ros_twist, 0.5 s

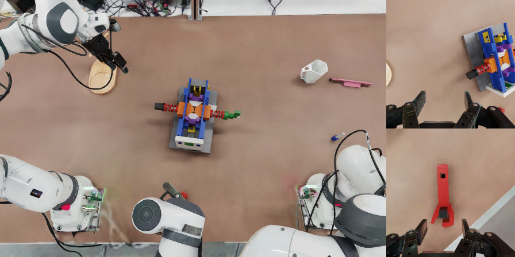R -101 130 127, -2 0 -100, -69 -73 2, 59. L 444 309 270, -12 -33 -94, -46 -82 35, 67. Camera -86 22 1039, 34 0 -94, -1 -100 0

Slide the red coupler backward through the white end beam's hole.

right_twist: {linear: {x: 0.000, y: 0.000, z: -0.067}, angular: {x: 0.00, y: 0.00, z: 0.00}}
right_gripper: {position: 0.059}
left_twist: {linear: {x: 0.000, y: 0.000, z: 0.000}, angular: {x: 0.00, y: 0.00, z: 0.00}}
left_gripper: {position: 0.067}
